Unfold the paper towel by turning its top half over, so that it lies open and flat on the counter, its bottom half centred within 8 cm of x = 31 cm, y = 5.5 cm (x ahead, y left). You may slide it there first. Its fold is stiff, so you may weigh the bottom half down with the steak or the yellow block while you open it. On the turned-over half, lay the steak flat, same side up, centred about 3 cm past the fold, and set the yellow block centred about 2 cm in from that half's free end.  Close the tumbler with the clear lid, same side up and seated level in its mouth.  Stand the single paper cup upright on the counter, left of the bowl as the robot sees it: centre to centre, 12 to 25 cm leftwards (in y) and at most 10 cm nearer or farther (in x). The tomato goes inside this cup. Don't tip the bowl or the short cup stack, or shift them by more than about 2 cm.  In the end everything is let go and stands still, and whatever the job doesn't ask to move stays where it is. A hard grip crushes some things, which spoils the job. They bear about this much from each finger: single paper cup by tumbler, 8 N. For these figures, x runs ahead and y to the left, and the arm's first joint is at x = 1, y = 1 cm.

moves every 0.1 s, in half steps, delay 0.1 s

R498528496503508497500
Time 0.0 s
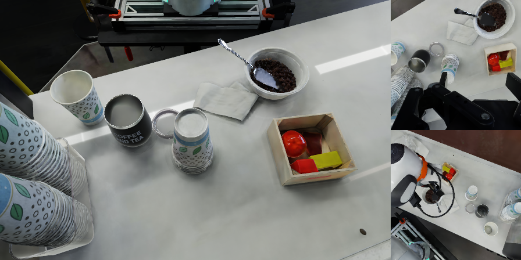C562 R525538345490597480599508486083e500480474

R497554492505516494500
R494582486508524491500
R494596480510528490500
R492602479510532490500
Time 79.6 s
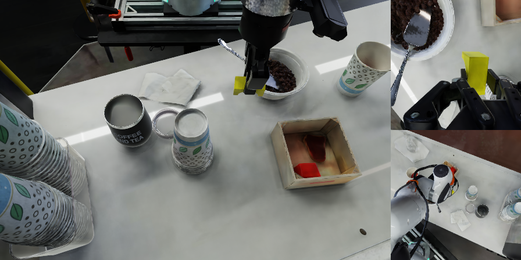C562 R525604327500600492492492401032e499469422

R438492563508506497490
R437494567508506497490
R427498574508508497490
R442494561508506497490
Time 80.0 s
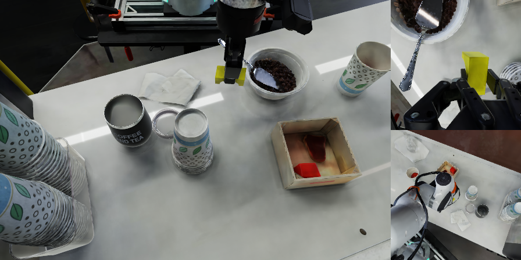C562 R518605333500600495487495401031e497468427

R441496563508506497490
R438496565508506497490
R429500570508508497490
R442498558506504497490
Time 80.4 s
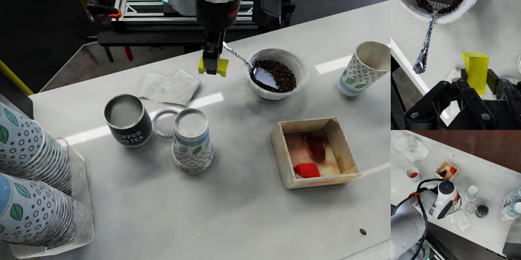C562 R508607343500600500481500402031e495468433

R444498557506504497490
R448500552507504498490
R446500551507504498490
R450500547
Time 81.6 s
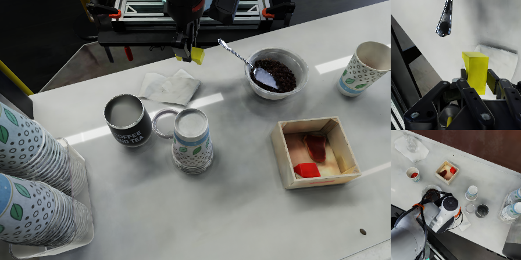C562 R497613355501600505474505404031e493468438

R484514499
R484508499
R486504498
R487500496
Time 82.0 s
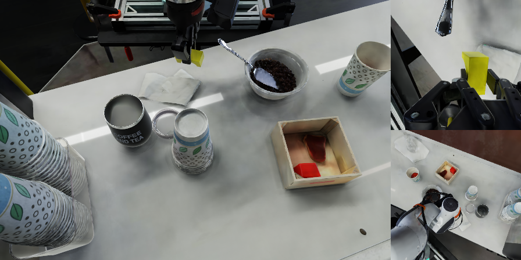C562 R497615355501600505473505404031e493468436

R487498496
R487498496
R487498496
R493498496
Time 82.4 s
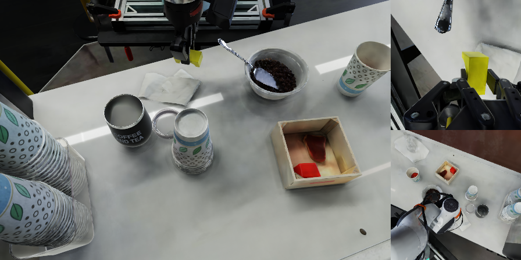C562 R496615355501600505474505403031e493468436

R497498497
hold
hold
hold
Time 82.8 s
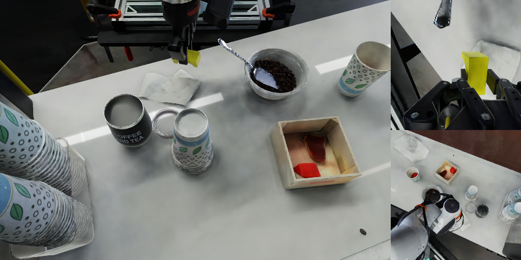C562 R495615355501600505475505403031e494468436

hold
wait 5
R501520499
R501534496503502500490
R503538494
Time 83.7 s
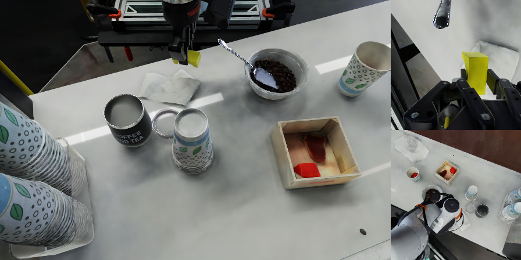C562 R495615355501600504476504403031e494468435

R503544497
R503540494
R504534496
R504528496
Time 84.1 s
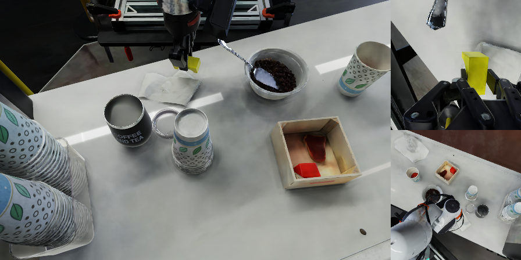C562 R495621355501600505475505403031e494468427

R504526496
R504522496
R506522497
R506522497
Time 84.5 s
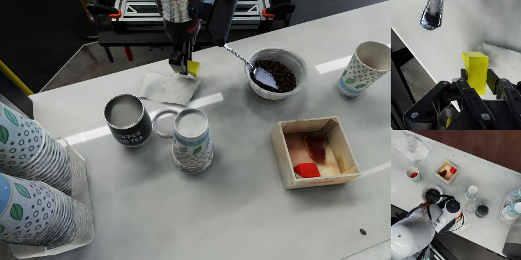C562 R494624354501600506474506404031e495469423

R506520497
R507516498
R507510498
R507506498
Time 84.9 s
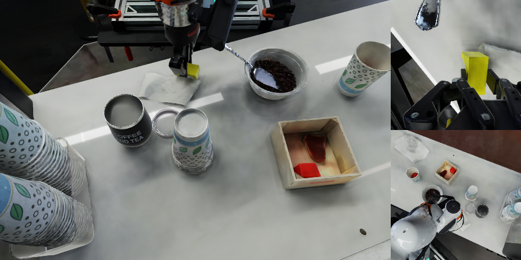C562 R494626354501600506474506404031e495469420

R507504498
R507504498
R507504498
R507502498
R504502498
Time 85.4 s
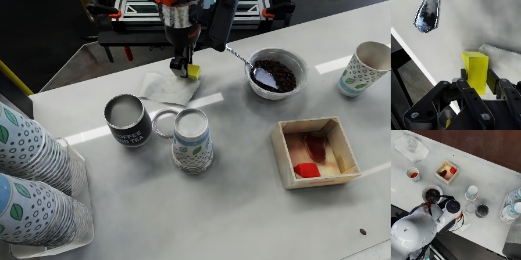C562 R495626354501600506475506403031e495469419

hold
hold
hold
hold
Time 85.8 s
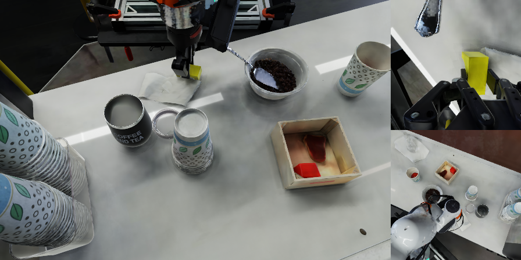C562 R495627354501600506475506403031e495469419

hold
hold
hold
hold
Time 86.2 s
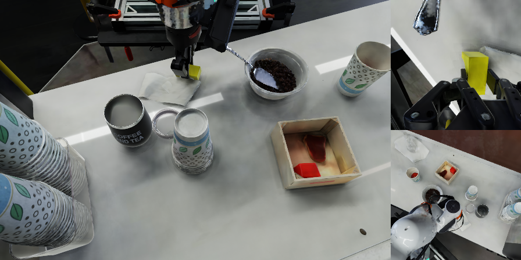C562 R495627354501600506475506403031e495469419

R500500500500500500519
R499500501500500500519
R499500501500500500519
R500500500500500500511
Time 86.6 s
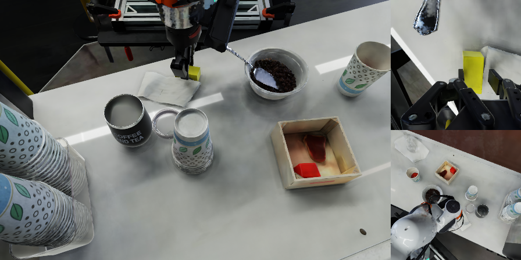C562 R495627354501600506475506403043e495469419

hold
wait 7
R500478500
R500456500
R491444497495500490500
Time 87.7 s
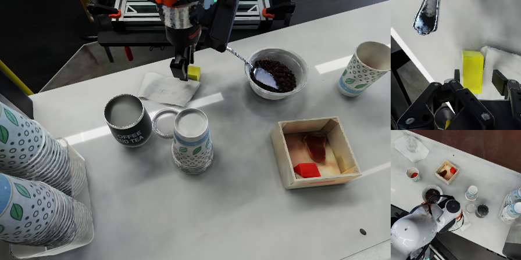C562 R495626353501600505475506403049e495469420

R483438495491500480500
R471452492486500471500
R470468494482500464500
R473484497482498461534
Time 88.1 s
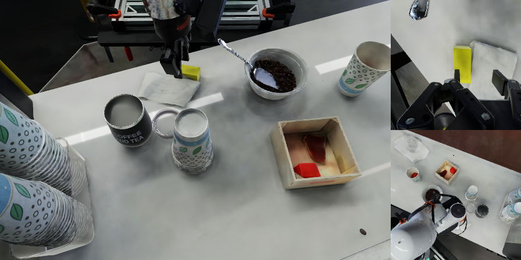C562 R492620350510599500475503403049e492468426

R476494496480496460534
R477496489479496458531
R477494481479496458522
R475498477480496457513
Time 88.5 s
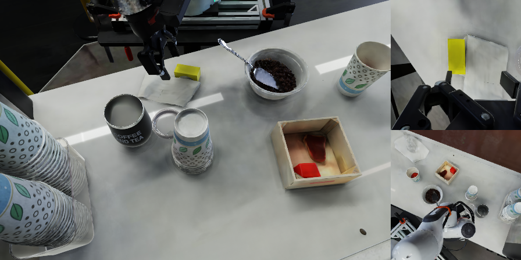C562 R486620350530595490475498403075e487469426

R472502474482496461500
R477506478488496472500
R484516482492496485500
R494522489497496492500
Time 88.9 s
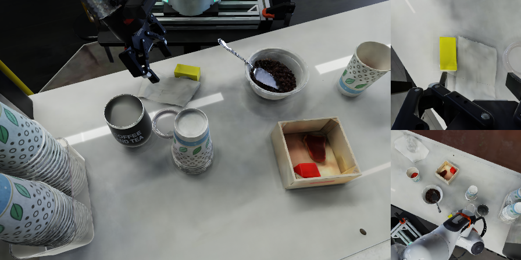C562 R482619347548586480474492404083e485470421

R501524493500496494500
R501526496503496494500
R500524497503498494500
R497522497
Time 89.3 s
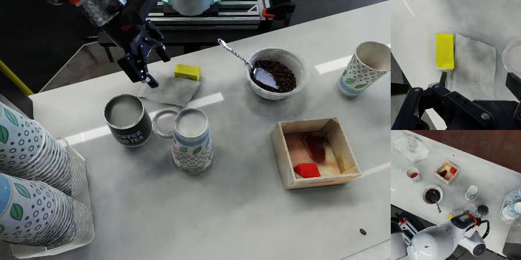C562 R482623346550584479475491403083e488471413

R497520497
R500514497
R501508499
R504504498
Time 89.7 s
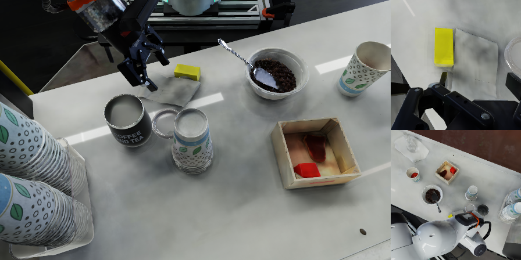C562 R481625346550584480476492403083e490472408

R507500498
R507498498
R508498500
R507498498
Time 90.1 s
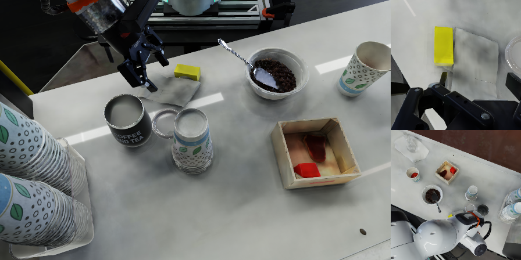C562 R481626346550584480476492403083e491472407

hold
hold
hold
hold
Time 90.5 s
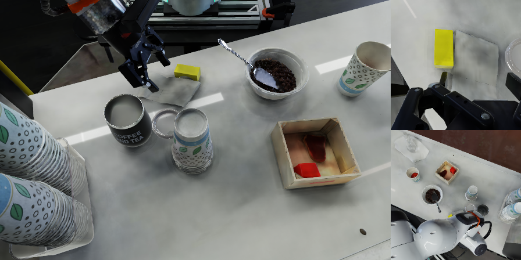C562 R482625346552583480476492403083e491472406

hold
R501512499500504500500
R501524496501506499500
R503532497
R501536499500502500500
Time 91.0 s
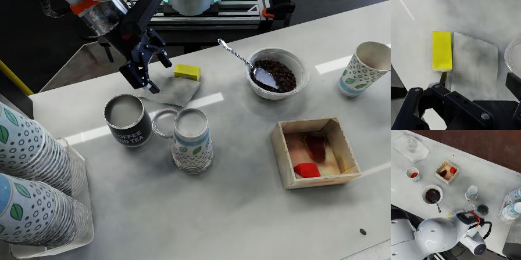C562 R483627345552583479473493404083e492473405

R501536499
R501532499
R500524500
R496516496
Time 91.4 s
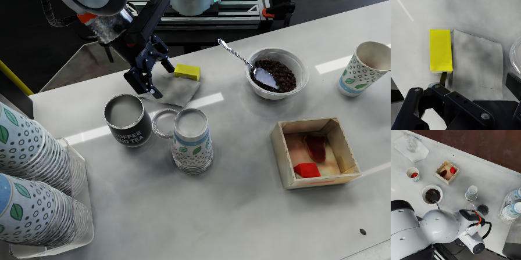C562 R484632344552583479471493404083e495476398

R494510492
R491508489500496500500
R491506489503498500500
R493508493506498500500
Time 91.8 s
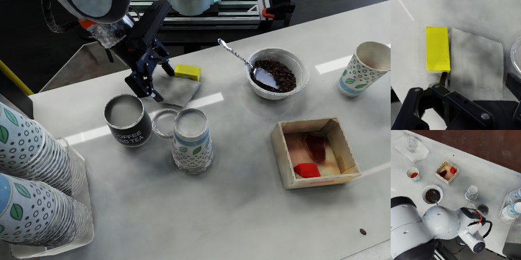C562 R484633343552583479472494404083e497477395

R494508497510498498500
R496510502514498497500
R496510504517498497500
R495508506513498498500
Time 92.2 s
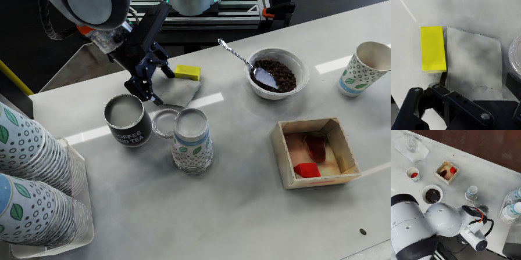C562 R484634342553583482472497404083e498479392

R493504507508498500500
R493502507
R495500506
R496498507
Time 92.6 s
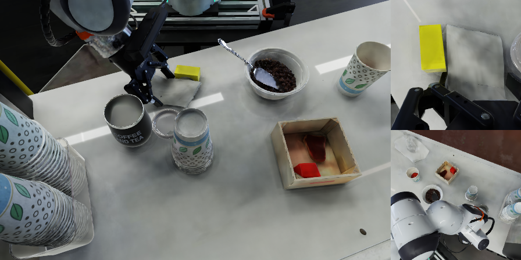C562 R483635342554583485472501404083e498480390

R497498506
R499498504
hold
hold
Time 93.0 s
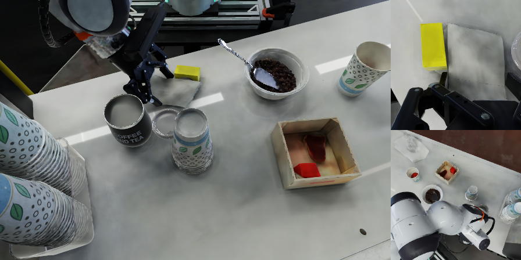C562 R483635342554583486473502404083e498480390

hold
hold
R500498503500500500493
R500498503500500500493
R502500504500500500495
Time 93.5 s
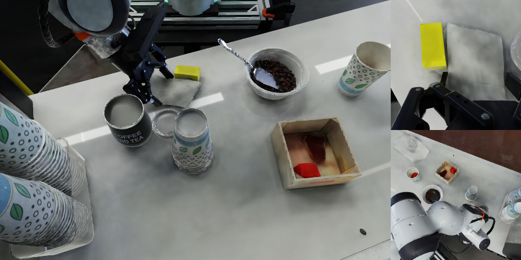C562 R483634342554583486473502404080e498480390

R504502504
R504502504
R504502504
R504502504
R504502504
R504502504
R504502504
R504502504
R504502504
R503502503
R503502503
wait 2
R501496501505500510500
R500490500509500517500
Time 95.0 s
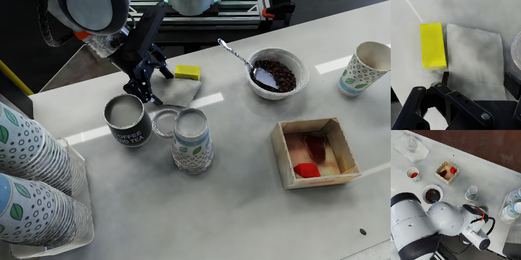C562 R483634342554583486473502404079e498479391

R500484500512500525500
R500478497514500529500
R500472497512502531500
R498468496511504529500
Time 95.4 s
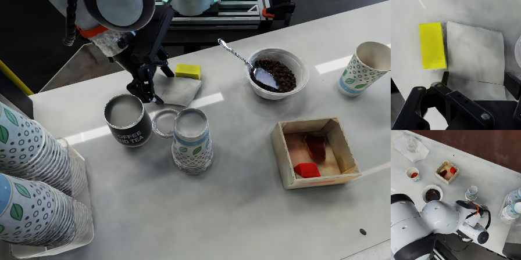C562 R483634343544590494473506404079e499477395

R500464497509504528488
R500464500509506525488
R501464499508506527488
R503464497506506525490
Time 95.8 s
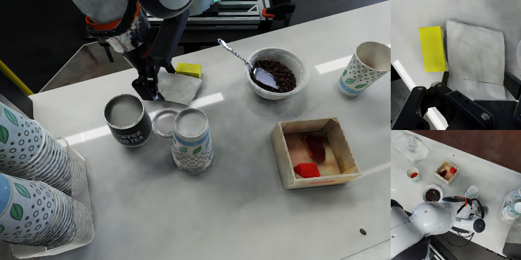C562 R483631344529596502472510404078e499474402

R506464497506506525490
R507466496508508524490
R508466494506508522490
R507468493506508522490
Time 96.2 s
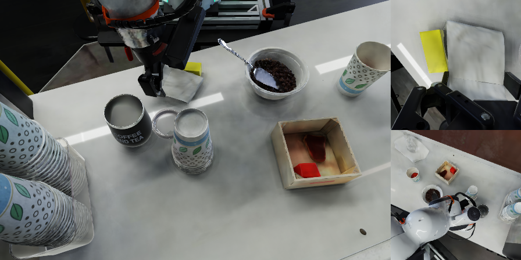C562 R484627346514599509470512405078e496472409

R505468494508508524490
R507470496511508524490
R508470497513508524490
R507470496513508524490
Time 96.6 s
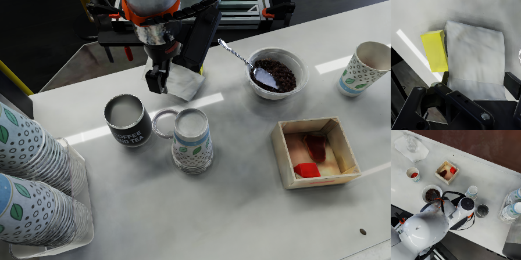C562 R486624347499599514466513407078e493470413

R504468490514508526490
R501468487515506528490
R501470487516506529490
R500470486516506529490
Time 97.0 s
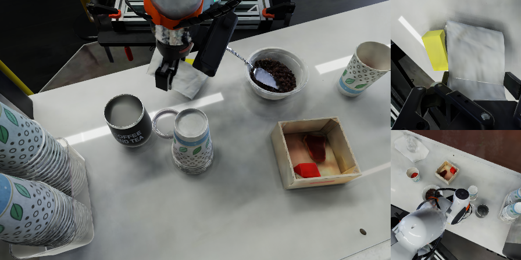C562 R488622348489597520463515408078e494470414

R497474486517506532490
R495478485518506533490
R494482483518504533490
R494484480519504535490
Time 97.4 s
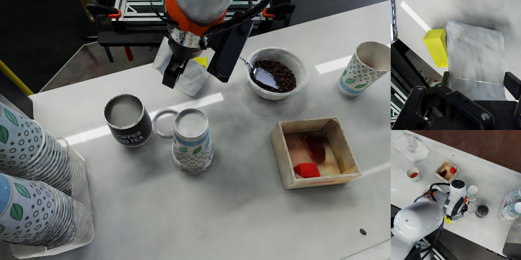C562 R490618349478593528459517410078e497471412

R495484479518504536490
R497484477518504536490
R499486475518502536490
R501486473519502535490
